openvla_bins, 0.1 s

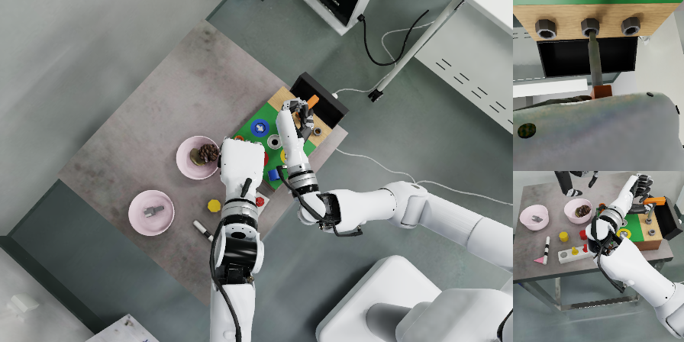R 121 -152 874, 48 -62 63, -78 -62 -1, 16, tips -38 131 188, -45 167 207, -50 121 152, -70 125 143, -91 131 136. L -13 -8 774, 11 -1 99, 13 -99 -2, 25, tips 22 98 202, 22 159 213, 33 118 159, 55 122 155, 77 127 151. Camera 1001, 0 -16 -99

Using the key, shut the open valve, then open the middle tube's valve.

128 128 130 128 128 128 0 128 128 128 128 128 128 128 128 128 128 128 128 128 128 128 128 128 128 128 128 128 77 128 128 128 128 128 128 128 128 128 128 128 128 128 128 128
